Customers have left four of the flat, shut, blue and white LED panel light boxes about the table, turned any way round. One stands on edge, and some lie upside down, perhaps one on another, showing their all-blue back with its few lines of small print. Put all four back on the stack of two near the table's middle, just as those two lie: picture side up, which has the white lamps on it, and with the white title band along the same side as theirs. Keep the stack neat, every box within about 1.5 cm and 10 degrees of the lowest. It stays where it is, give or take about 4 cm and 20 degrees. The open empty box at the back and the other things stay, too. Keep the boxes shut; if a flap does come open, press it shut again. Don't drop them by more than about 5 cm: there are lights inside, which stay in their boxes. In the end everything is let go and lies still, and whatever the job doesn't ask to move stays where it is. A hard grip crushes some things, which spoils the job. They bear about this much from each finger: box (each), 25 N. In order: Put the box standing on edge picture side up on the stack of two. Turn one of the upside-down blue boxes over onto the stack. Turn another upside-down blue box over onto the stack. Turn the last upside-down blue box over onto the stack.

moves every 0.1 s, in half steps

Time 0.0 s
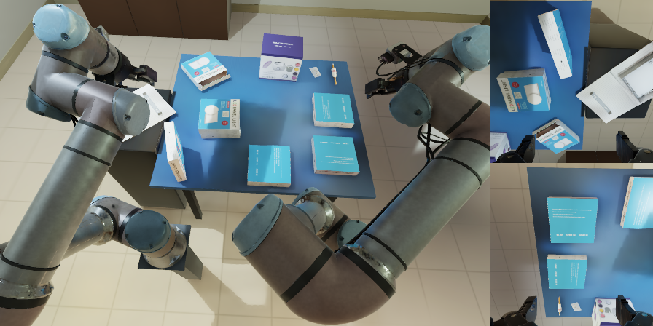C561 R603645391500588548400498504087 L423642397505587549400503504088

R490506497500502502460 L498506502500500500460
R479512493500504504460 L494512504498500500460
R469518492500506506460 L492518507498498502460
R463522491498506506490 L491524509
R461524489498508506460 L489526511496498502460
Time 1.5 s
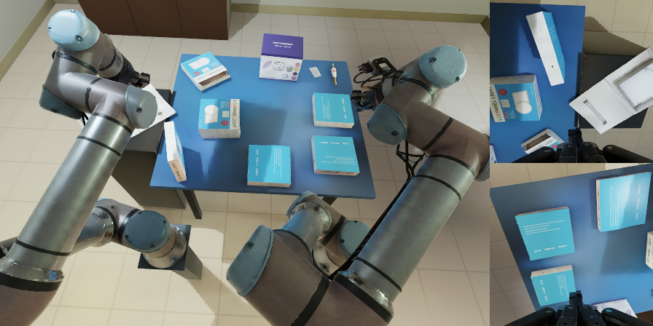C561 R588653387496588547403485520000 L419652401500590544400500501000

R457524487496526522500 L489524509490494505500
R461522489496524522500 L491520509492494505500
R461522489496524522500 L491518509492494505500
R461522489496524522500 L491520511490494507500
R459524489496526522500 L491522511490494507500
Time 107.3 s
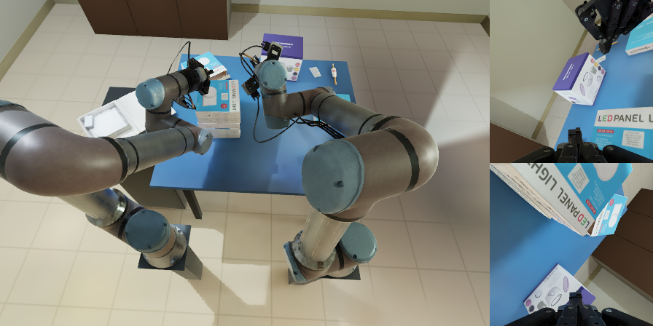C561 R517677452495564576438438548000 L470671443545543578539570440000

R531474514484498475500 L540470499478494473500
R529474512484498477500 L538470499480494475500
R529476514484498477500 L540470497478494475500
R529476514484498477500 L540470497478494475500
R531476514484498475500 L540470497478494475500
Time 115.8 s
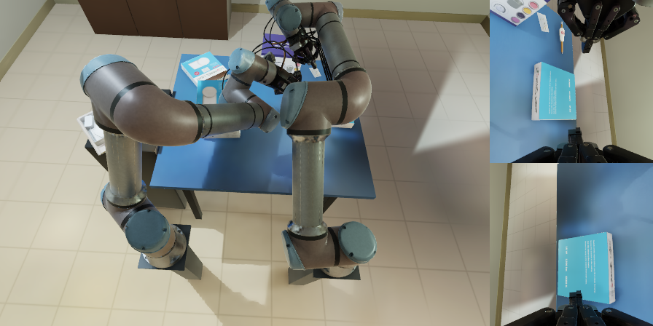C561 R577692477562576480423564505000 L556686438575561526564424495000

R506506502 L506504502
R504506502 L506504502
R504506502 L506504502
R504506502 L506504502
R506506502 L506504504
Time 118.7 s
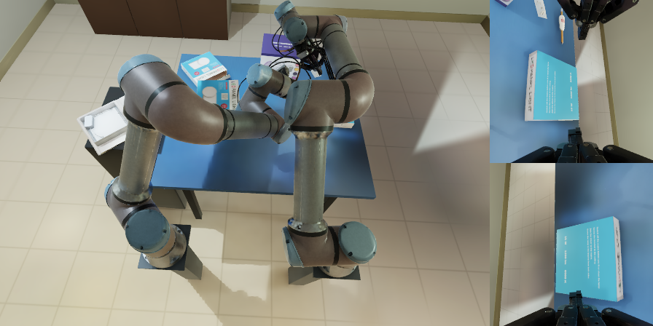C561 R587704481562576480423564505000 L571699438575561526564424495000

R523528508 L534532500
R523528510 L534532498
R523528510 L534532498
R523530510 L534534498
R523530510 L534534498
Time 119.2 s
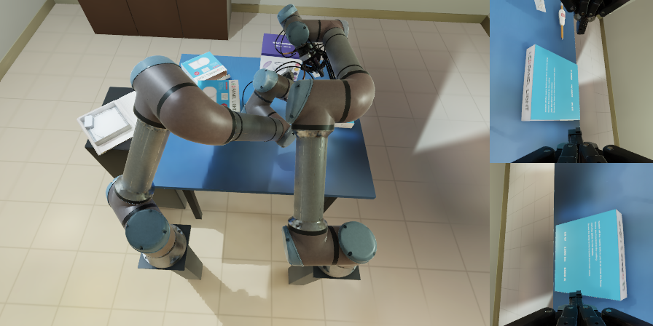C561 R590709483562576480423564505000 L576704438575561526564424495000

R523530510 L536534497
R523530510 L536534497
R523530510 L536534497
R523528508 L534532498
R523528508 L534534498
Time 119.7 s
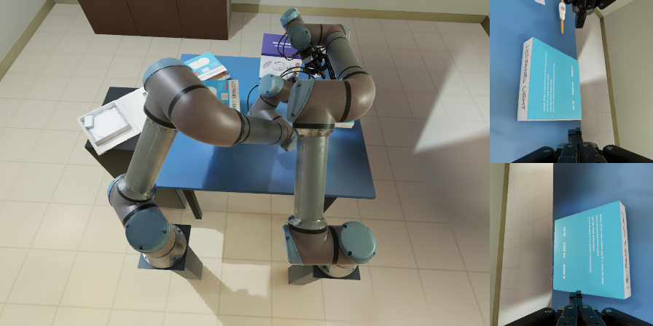C561 R594713485562576480423564505000 L581709437575561526564424495000

R523528508 L534534498
R523530508 L534534498
R523530510 L536534497
R523530510 L536534497
R523530510 L536534497
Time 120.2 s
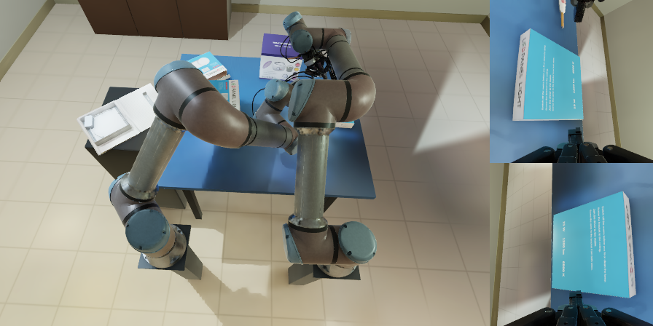C561 R597717486562576480423564505000 L586714437575561526564424495000

R523530510 L536534497
R523528508 L534532498
R523528508 L534532498
R523528510 L534534498
R523528510 L534534500
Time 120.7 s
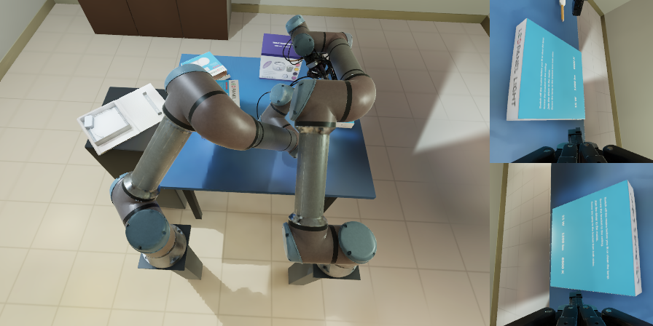C561 R601721488562576480423564505000 L592719437575561526564424495000

R523528510 L534534500
R523528510 L534534500
R523528512 L536534497
R523526512 L536534497
R523528512 L534534498
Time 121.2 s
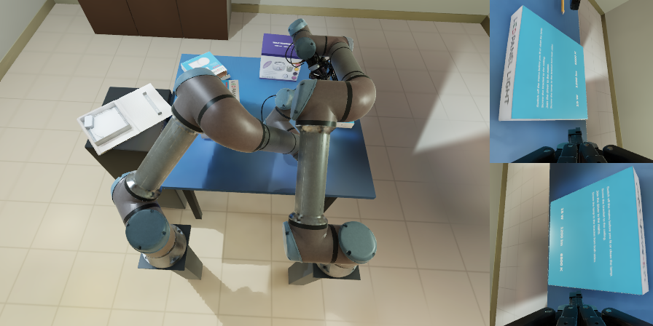C561 R604726489562576480423564505000 L597724437575561526564424495000

R521524513 L532532498
R519522511 L530530498
R519520509 L526526498
R517518509 L524524498
R515516507 L522522498
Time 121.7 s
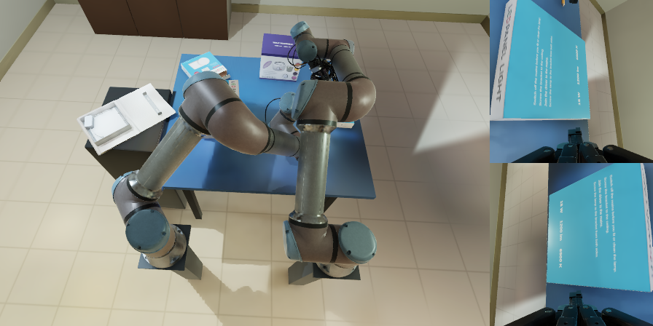C561 R607729490562576480423564505000 L601728436575561526564424495000

R513514507 L520520499
R513512507 L518518499
R511512507 L516516499
R510510505 L514514499
R508510505 L514514499
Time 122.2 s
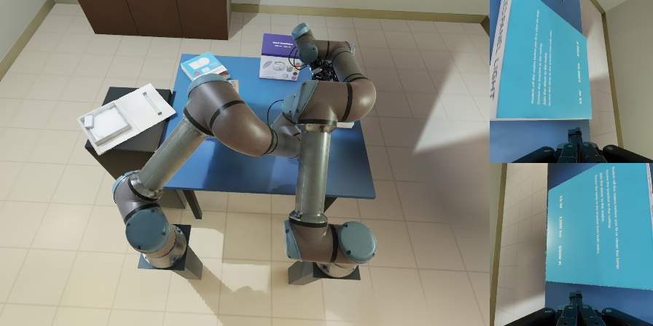C561 R609732491562576480423564505000 L604731436575561526564424495000

R508508505 L512512499
R506508506 L510510499
R506506504 L510510499
R504506504 L508508499
R504504504 L508508497
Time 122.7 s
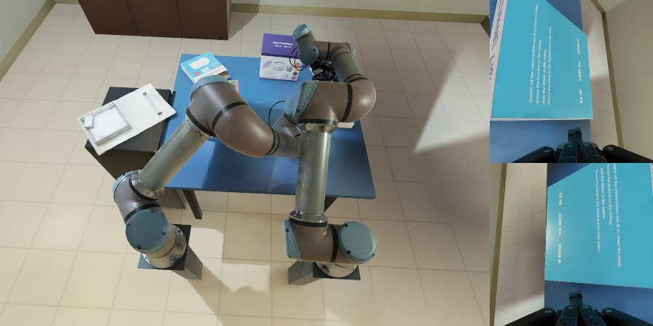C561 R610733492562576480423564505000 L606732436575561526564424495000

R504504504 L506508498
R504504504 L506508498
R504504504 L506508500
R504502504 L506506500
R504502504 L506506500
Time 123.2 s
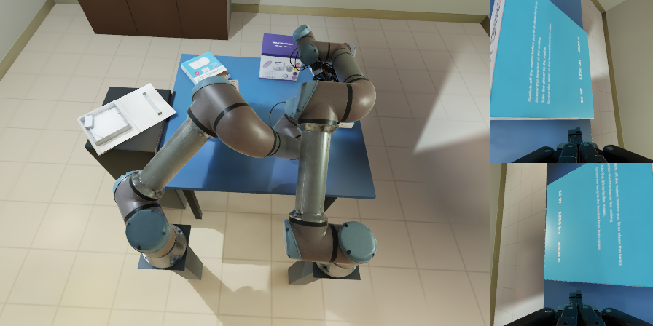C561 R611734492562576480423564505000 L607733436575561526564424495000

R504502504 L506506500
R504504504 L506506500
R504504502 L506506500
R504504502 L506506500
R504502502 L504506500
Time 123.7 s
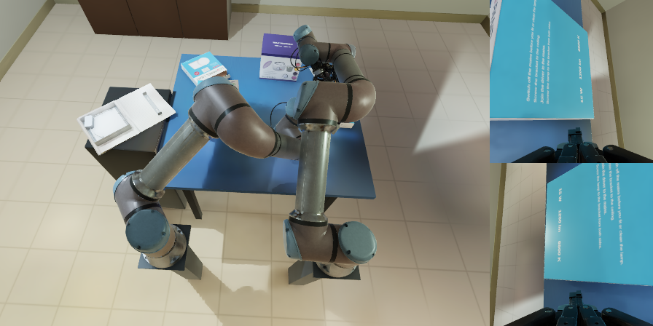C561 R611734492562576480423564505000 L608734436575561526564424495000

L504506498
L502504498
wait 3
R498508502 L498508502
R498516502 L498516502
R498524502 L498522502
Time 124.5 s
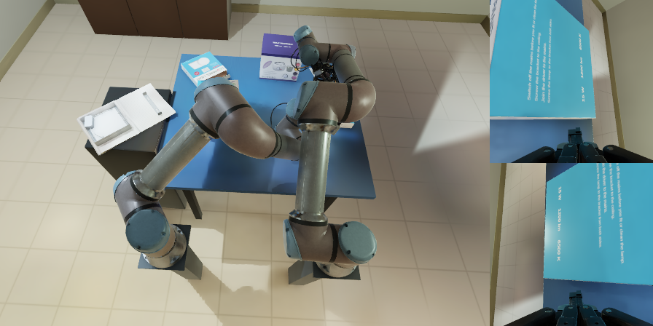C561 R612735493562576480423564505000 L608735436575561526564424495000

R498528500 L498526502
R498522500 L498522502
R498524498 L498522502
R498524498 L498522502
R498520500 L498518502
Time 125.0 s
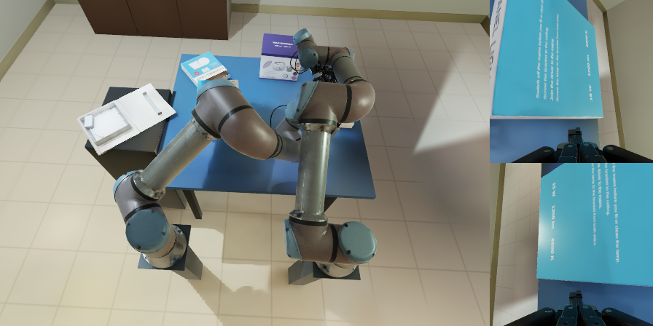C561 R612739493562576480423564505000 L608739436575561526564424495000

R498522500 L498520502
R498522500 L498520502
R498520500 L498518502
R498518498 L498518504
R498518496 L498516506
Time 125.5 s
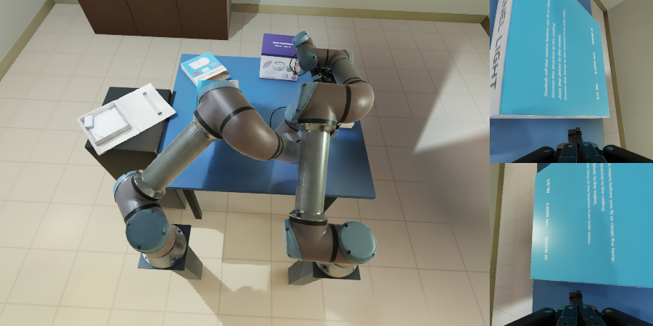C561 R612742493562576480423564505000 L608742436575561526564424495000

R498518494 L498516506
R498514496 L498514506
R498512494 L498512506
R498510494 L499510508
R498508494 L499510508
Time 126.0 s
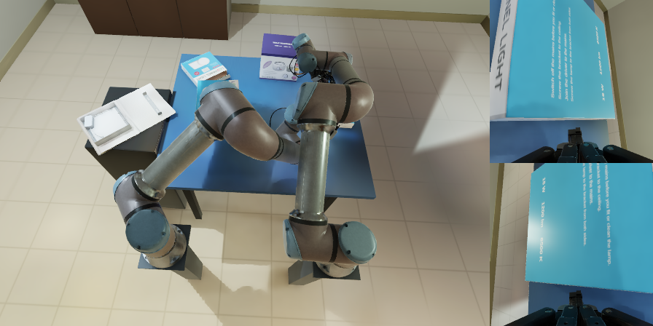C561 R612744492562576480423564505000 L608744437575561526564424495000

R498506494 L499508510
R498504494 L499508508
R498502494 L499506508
R498498494 L499504508
R498496494 L499504508
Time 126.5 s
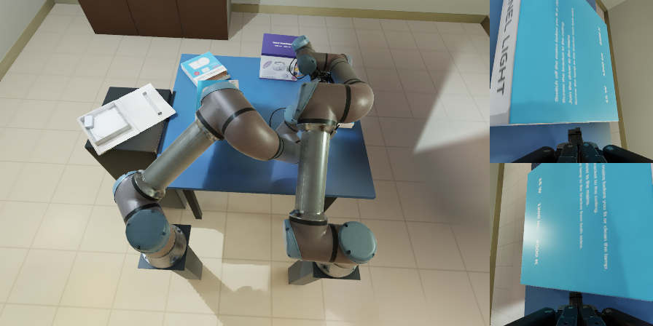C561 R612745491562576479423564505000 L608745438575561526564424495000

R498494494 L499502510
R498494494 L499502510
R498494494 L499502510
R498494494 L499502510
R497494492 L499502510
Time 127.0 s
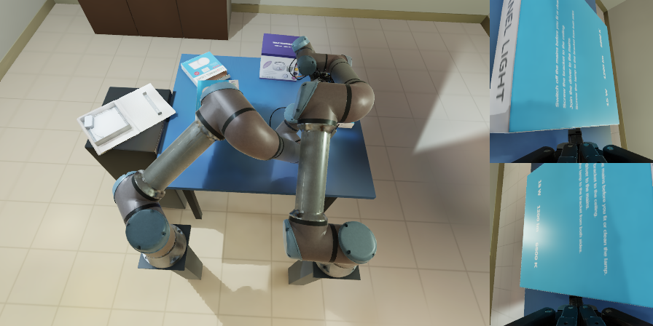C561 R611746490562576479423564505000 L608745439575561526564424495000

R500494494 L499502508
R500494494 L499502508
R500494494 L499502508
R498494496 L498502506
R498494496 L498500506
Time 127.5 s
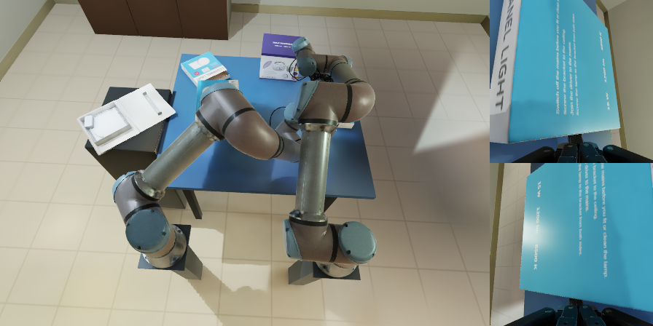C561 R611746489562576480423564505000 L608745440575561526564424495000

R498492498 L498500504
R498492498 L496500504
R500494500 L496500504
R500494500 L496500504
R500494500 L496500504
R498494500 L496500504
R498494500 L496500504
R498494498 L496500506
R498494498 L496500506
R498486498 L496490506
R498478498 L496482506
R492466499 L490468505
R486456497 L486456505
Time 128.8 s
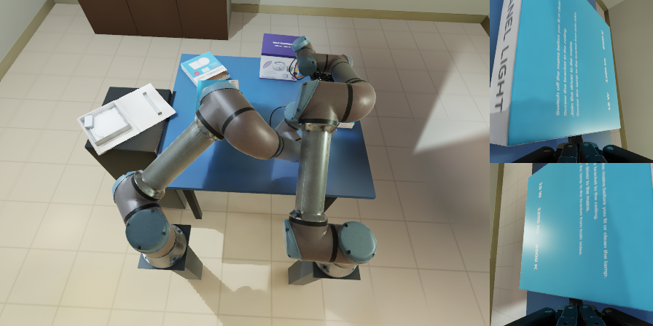C561 R611744489562576480423564505000 L608744440575562525565424495000

R460440497 L460438503
R437426494 L436426502
R415418492500504504500 L408418500502502504500
R401412491501508508500 L388414498503506508500
R415426490501512512500 L396426497503508510500
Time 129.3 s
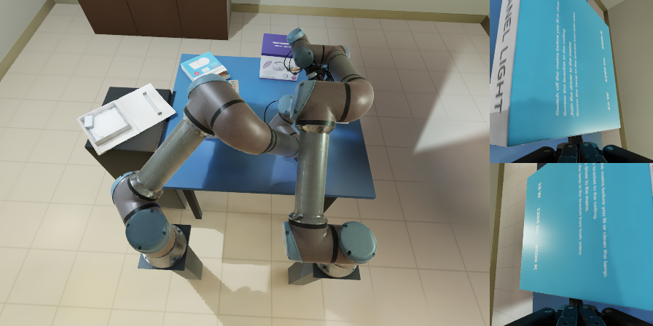C561 R602734488561577479423563506000 L599735439574563524566425494000

R433440491501514516500 L410440498503512514500
R451454491501514516500 L426454501503512514500
R463462493503516518500 L438464502503514516500
R471468492503516518500 L444468502503514516500
R477474494501514514500 L456474503503512514500
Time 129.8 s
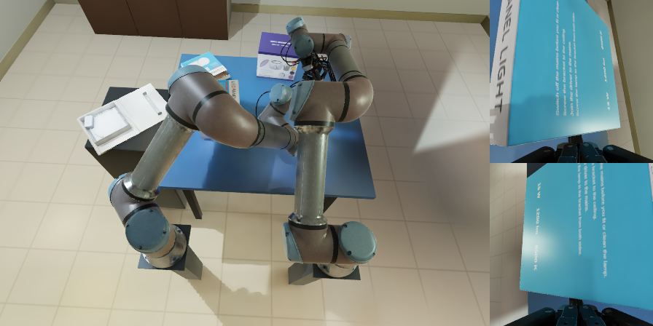C561 R595728487553581476419557513000 L588728438571568520571430489000

R481474493501514516500 L456476503503512516500
R483476493501516518500 L456476503503514518500
R483476491503518520500 L454476505505516520500
R485476491504520522500 L454474503505518520500
R485476491504520524500 L452474505508518522500
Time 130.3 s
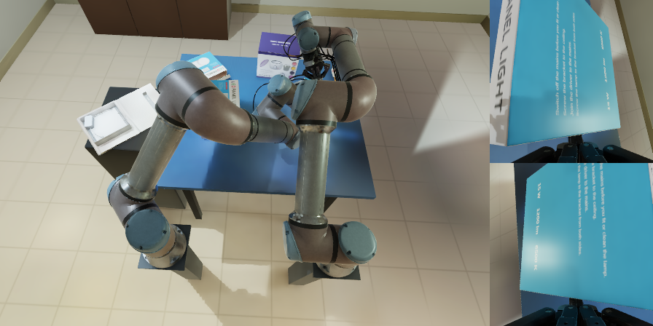C561 R593726486543586472415549520000 L582726438565574516576437482000

R485474491506522524500 L452474505508518522500
R485474489506522524500 L450474505508520522500
R485474491506520524500 L454474507507518520500
R485474489506520524500 L454474507510520521500
R485474489508520524500 L454474507510520521500
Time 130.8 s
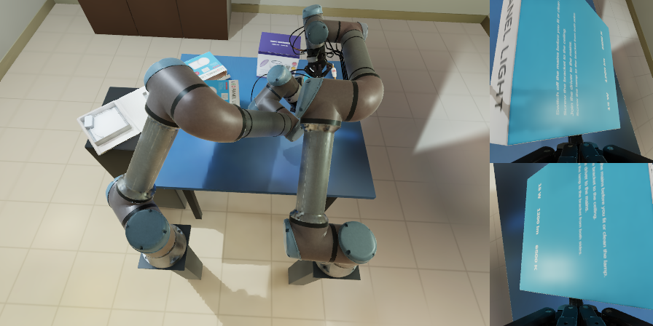C561 R591723485529591471413538531000 L575723438558581512580447472000

R485476489508522524500 L452474507510520521500
R485478489508520522500 L456474507509518519500
R485478487508520522500 L454474507511520519500
R483478487508520524500 L454474507511520519500
R483476485508522524500 L452474507512520521500
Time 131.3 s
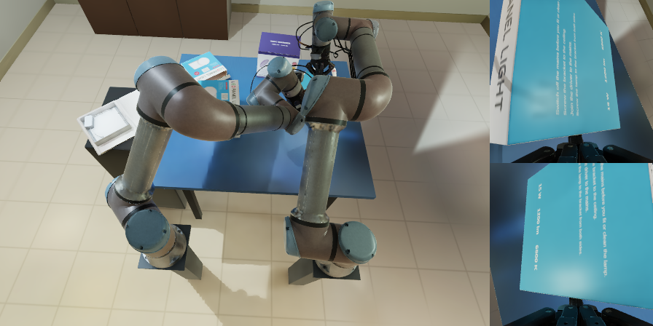C561 R590720484515595472413526541000 L568721439550586510582458461000

R483478487508520522500 L456476507511520519500
R483478487510520521500 L457474509511520519500
R483476485510522521500 L457474509513520519500
R483476485512522523500 L455474509513520519500
R483476485512520521500 L457474509513518519500
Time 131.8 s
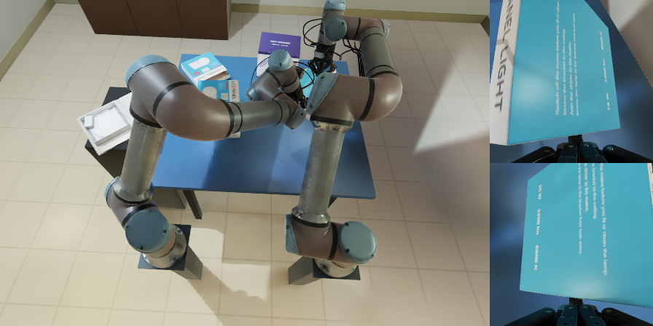C561 R588718482502597476416514552000 L562718440541591510581469450000

R481476485512520521500 L457474509513520519500
R481476485512520521500 L457474509515520519500
R479476483514522521500 L455474509515522519500
R481478485511520519500 L459476509515520517500
R481478483514520521500 L459476509515520517500
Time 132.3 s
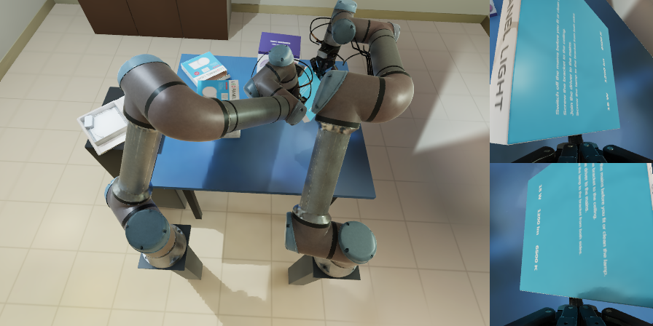C561 R586715480489598483421502561000 L555715441533593513578481440000

R479478483514520521500 L459476509517520517500
R479476481514520521500 L457476509517520519500
R479478483513520519500 L461478509515520517500
R479478483513520519500 L461476509517520517500
R477478482515520519500 L459476509517520517500
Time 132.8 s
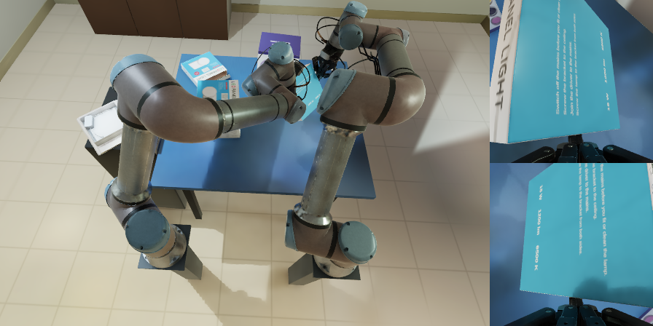C561 R583712478478597492428490569000 L549713442526595518572493431000

R477476482515522519500 L459476511519522517500
R477478482515520519500 L463478509517520515500
R477476482515520519500 L461476511519520515500
R475476482517520519500 L461476511519522515500
R475476482517520519500 L459474511519522515500
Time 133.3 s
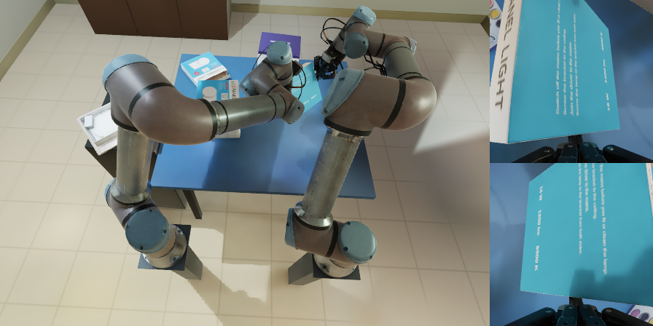C561 R581710476469595503437477575000 L543710444520595524565506424000

R477478482517518517500 L465476510519520513500
R475478482517518517500 L465476510519520513500
R475476482519520517500 L465476512521520513500
R473476480519520517500 L461476513521522513500
R475478482517518515500 L467478510519520511500
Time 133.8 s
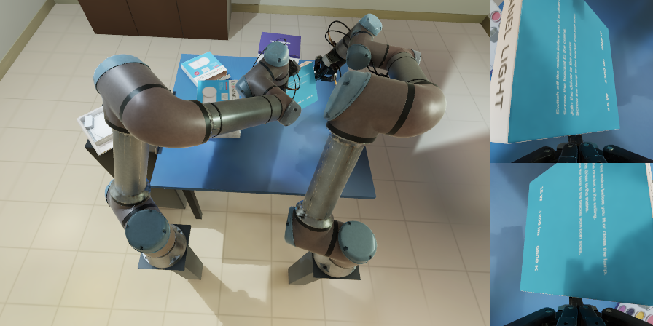C561 R578707473462591515447465578000 L537707445516594531555518419000

R475478482519520515500 L465476512521520511500
R473476480519520515500 L465476512521522511500
R473476480521520515500 L463474513523522510500
R475478482519518513500 L467476512521520511500
R473478480521518513500 L467476512523520508500
